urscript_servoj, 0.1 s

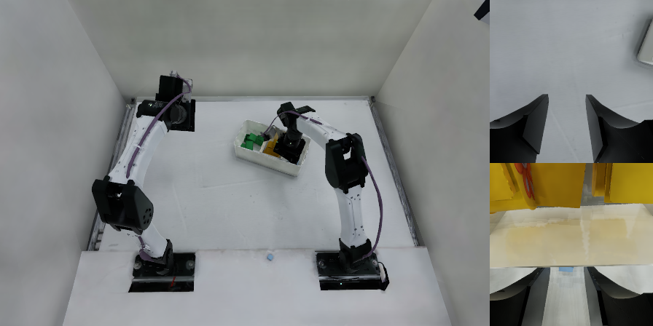R joints 21 130 106 -64 -3 -44, 399 -164 38, 2 7 -100, 91 -42 -1, 37. L joints -11 95 96 -51 -7 -3, 412 243 238, 64 -1 -77, -8 -100 -5, 44. Camera -179 38 963, 52 0 -86, -1 -100 0
servoj([0.3708, 2.2613, 1.8499, -1.1139, -0.0541, -0.7599]) # right
rq_move(154) # right
servoj([-0.2003, 1.6600, 1.6716, -0.8891, -0.1191, -0.0552]) # left
rq_move(138) # left

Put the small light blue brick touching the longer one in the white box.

servoj([0.3673, 2.2184, 1.9282, -1.2797, -0.0611, -0.7526]) # right
rq_move(147) # right
rq_move(136) # left
